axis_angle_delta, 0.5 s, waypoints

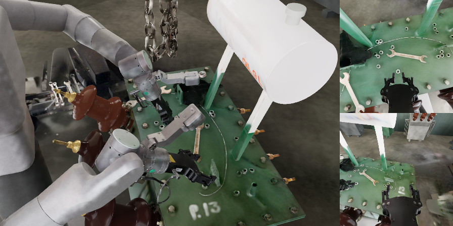R 459 -227 159, 80 10 -58, 14 -99 1, 70. L 481 64 48, 41 -10 -90, -24 -97 0, 26. Camera 211 -718 812, 24 72 -66, 95 -32 0

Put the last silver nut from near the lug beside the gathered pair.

left position: 0.9 -0.3 -3.2; rotation: 0.63 0.76 0.17 0.2; gripper: 2.3
